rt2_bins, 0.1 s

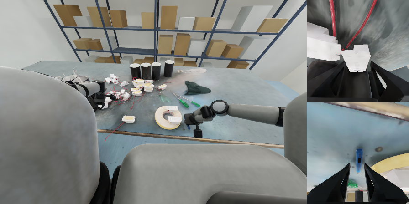R 381 -186 17, 29 1 -96, -6 100 -1, 36. L 522 488 23, -13 32 -94, -93 -36 1, 66. Base. Camera 64 61 547, 69 0 -72, 0 -100 1

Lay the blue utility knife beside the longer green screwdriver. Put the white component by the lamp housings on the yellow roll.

0 128 128 128 128 128 128 149 128 128 128 128 128 128 66 128 128 128
